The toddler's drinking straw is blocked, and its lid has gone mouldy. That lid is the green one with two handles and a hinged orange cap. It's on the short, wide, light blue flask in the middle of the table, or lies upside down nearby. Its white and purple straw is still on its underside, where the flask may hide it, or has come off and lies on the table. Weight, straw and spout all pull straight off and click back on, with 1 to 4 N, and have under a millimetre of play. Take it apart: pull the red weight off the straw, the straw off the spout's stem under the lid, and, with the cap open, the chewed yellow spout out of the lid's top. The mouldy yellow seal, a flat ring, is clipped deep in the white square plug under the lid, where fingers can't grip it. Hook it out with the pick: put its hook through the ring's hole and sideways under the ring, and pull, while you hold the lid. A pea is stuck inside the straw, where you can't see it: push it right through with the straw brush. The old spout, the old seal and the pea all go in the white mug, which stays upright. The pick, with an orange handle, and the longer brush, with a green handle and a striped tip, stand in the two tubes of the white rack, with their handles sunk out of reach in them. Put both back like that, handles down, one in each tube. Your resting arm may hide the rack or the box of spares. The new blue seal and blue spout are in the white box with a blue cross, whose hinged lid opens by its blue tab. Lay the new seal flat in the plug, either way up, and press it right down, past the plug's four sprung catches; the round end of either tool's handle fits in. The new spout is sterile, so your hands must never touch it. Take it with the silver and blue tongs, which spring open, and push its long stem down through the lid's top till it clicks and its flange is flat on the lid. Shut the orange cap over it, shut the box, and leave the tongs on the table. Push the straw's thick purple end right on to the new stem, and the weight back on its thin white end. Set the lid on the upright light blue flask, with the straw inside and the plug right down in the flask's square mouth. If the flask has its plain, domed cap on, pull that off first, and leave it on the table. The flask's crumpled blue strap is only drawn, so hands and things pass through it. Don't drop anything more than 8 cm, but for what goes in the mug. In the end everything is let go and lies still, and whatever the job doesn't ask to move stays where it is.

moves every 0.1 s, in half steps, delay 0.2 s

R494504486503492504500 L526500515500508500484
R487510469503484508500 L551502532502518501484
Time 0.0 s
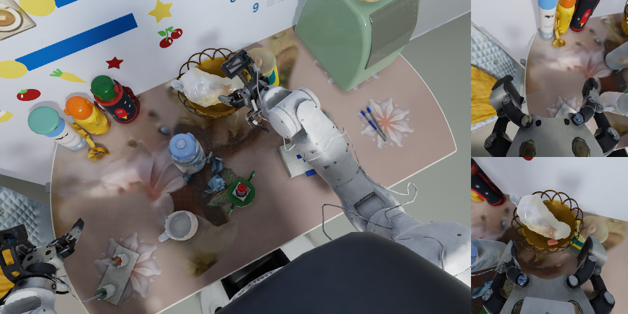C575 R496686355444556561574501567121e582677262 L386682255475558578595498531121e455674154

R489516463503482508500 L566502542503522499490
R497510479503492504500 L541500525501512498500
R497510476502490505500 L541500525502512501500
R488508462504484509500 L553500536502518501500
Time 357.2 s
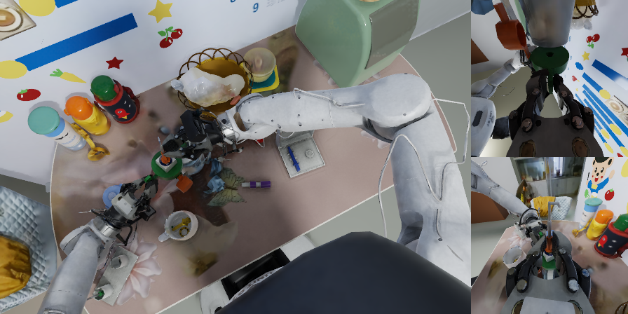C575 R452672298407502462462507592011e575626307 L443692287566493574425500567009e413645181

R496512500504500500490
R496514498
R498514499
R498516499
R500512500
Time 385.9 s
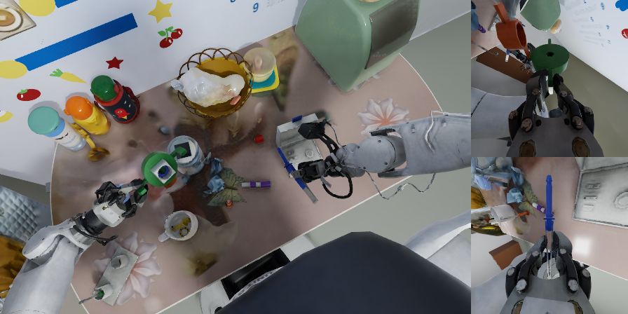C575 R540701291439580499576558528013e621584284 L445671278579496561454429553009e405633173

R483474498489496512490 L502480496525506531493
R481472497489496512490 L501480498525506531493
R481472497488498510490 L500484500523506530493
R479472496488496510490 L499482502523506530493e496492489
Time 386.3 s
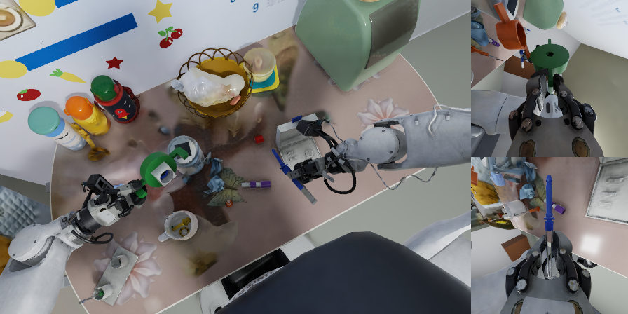C575 R536696289433574490571567523013e621584283 L445668277582503557475412541009e404629172

R479470496489496512490 L499484502525506531493e496494489
R479470498489496512490 L499484502525506531493
R479470496490496511490 L502486501522506531493
R479470498490498511490 L502484505522506531493
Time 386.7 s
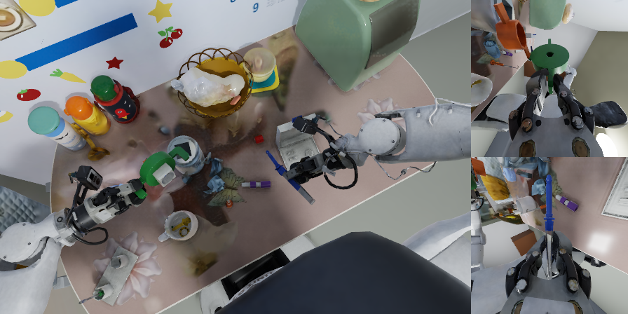C575 R532690288428567482565574518013e622585282 L445666277583512554498403526009e403627171

R479472496490498511490 L502486505520506528493
R483476498491498509490 L501486503517506524493
R485478499495498506490 L501488503514506521493
R490488502 L501492503508502511493
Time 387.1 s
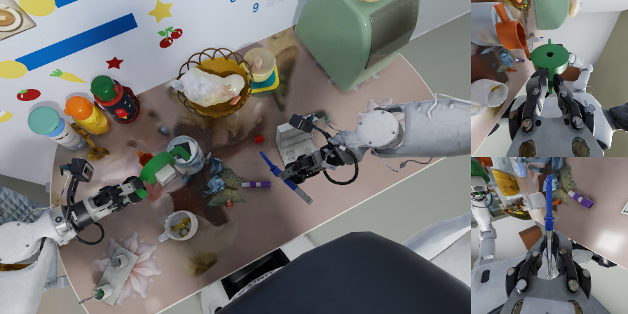C575 R528685286424560475559580514013e623586282 L445665278582523553520403512009e402624170

R493490501498498504490 L501494503507502508493
R494490499496498504490 L499496502506502510493
R491488500496498504490 L499494502508502511493
R492488498 L499494502508504511493
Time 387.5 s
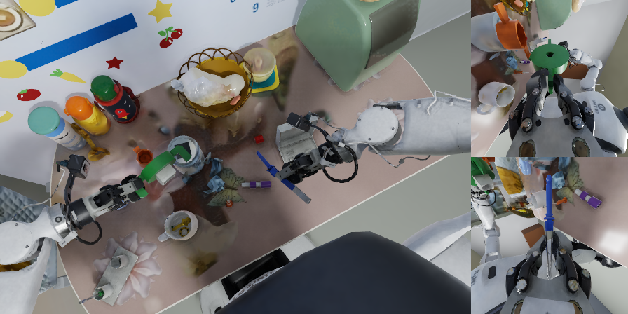C575 R526682286423557473556582512013e624587282 L446664278581527552529404505009e402623170

R492488498496500503490 L501494503507504513493
R495490497 L501494503506502510493
R496494500 L502494501504500504493
R498498499
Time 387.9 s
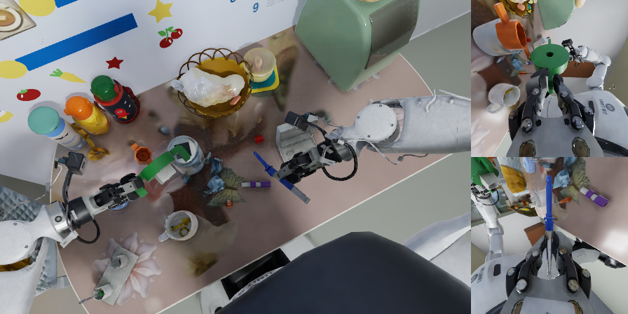C575 R525680286422555471555583510013e624588282 L445664278580531552537407500009e402621170

hold
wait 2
R490486497493498505490 L501494503509504513493
R482474495489496508490 L502492505518508527493
R479470498491496509490 L503486508520512531493
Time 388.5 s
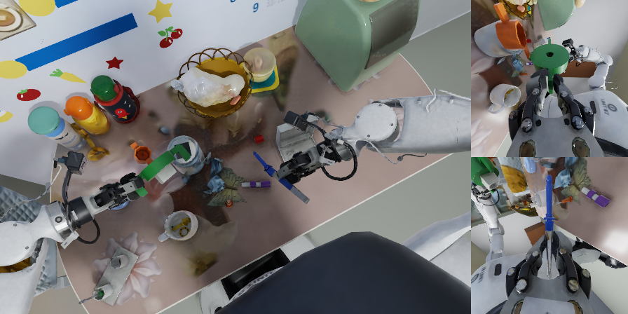C575 R524679285421554470554584509013e624588282 L445663279579533552540408498009e402621170

R478470495491496509490 L504486506518512531493
R478470495488496510490 L505486507520510532493
R478470495488496510490 L506486505520512532493
R477470497491498509490 L506486505518512531493
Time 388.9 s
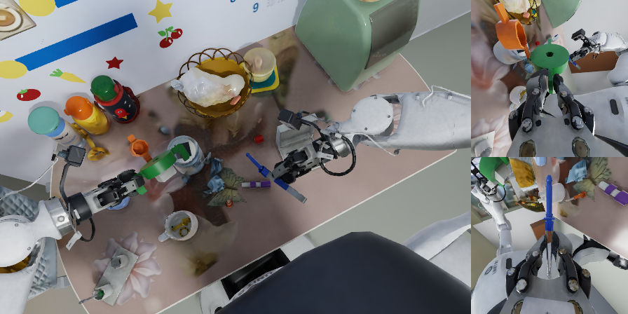C575 R520673284419546463548587505013e625592283 L445662280574544551559421482009e401618170

R477470497491498509490 L505484507520512531493
R478470495489496508490 L505484507520514531493
R478472495489496508490 L504486504518514531493
R477472497492496507490 L506484505518514531493
